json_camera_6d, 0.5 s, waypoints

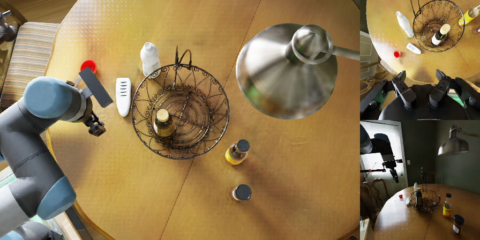R -228 -23 1010, 6 7 100, 58 81 -9, 85. Camera 1282, 0 -24 -97
{"arm": {"position": [-0.228, -0.023, 1.010], "rotation": [0.816, -0.578, -0.006, 0.576, 0.813, -0.088], "gripper": 0.085}}

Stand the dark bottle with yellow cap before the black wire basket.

{"arm": {"position": [-0.056, -0.011, 1.061], "rotation": [0.517, -0.799, -0.305, 0.808, 0.574, -0.134], "gripper": 0.085}}
